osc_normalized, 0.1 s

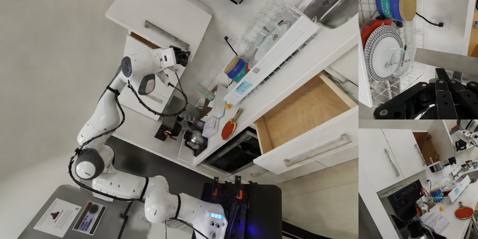R 626 -296 504, 84 12 -52, 51 10 85, 0. Camera -12 -769 512, 50 85 -16, 31 -34 -89

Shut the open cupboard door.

[0.029, 0.088, 0.001, -0.001, 0.002, 0.006, 1.00]
